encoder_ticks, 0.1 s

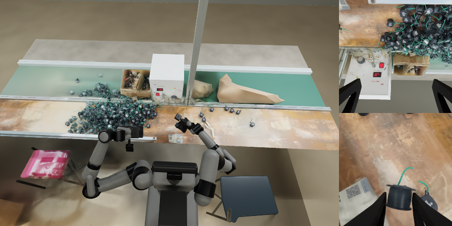R joints -10 36 -31 -123 5 53 -37, 460 -15 83, 31 60 -74, 89 -45 0, 32. L joints 49 80 111 -138 23 -67 -92, 278 257 347, 56 0 -83, -2 100 -1, 89. Camera -178 6 1326, 51 4 -86, 6 -100 -1
1930,2452,1699,654,2107,2647,1633,32,2601,2953,3315,473,2305,1281,1005,89

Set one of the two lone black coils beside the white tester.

1926,2477,1715,658,2113,2621,1606,26,2601,2953,3315,473,2305,1281,1005,89
